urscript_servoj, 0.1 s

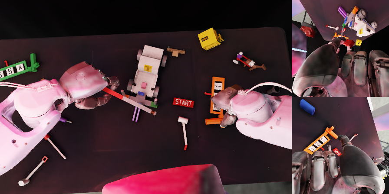R joints 135 -49 -71 121 -68 8 -29, 325 -242 104, -29 -17 -94, -96 4 29, 43, tips -55 -62 201, -51 -115 201, -28 -75 101, -8 -76 93, 11 -84 84. L joints 84 -65 3 109 -102 8 14, 413 103 233, -1 -37 -93, 81 -54 21, 11, tips -44 85 191, -43 104 190, -28 79 97, -7 80 91, 12 87 82. Camera 240 24 946, 20 -2 -98, -11 -99 0
servoj([2.3620, -0.8543, -1.2418, 2.1096, -1.1919, 0.1400, -0.5037]) # right
rq_move(138) # right
set_thumb([-0.055, -0.062, 0.201]) # right
set_index([-0.051, -0.115, 0.201]) # right
set_middle([-0.028, -0.075, 0.101]) # right
set_ring([-0.008, -0.076, 0.093]) # right
set_little([0.011, -0.084, 0.084]) # right
servoj([1.4576, -1.1322, 0.0490, 1.9008, -1.7889, 0.1438, 0.2503]) # left
rq_move(227) # left
set_thumb([-0.044, 0.085, 0.191]) # left
set_index([-0.043, 0.104, 0.190]) # left
set_middle([-0.028, 0.079, 0.097]) # left
set_ring([-0.007, 0.080, 0.091]) # left
set_little([0.012, 0.087, 0.082]) # left

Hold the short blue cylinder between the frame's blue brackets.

servoj([2.3852, -0.8342, -1.3128, 2.1382, -1.2471, 0.0806, -0.5237]) # right
rq_move(132) # right
rq_move(255) # left
set_middle([-0.028, 0.079, 0.096]) # left
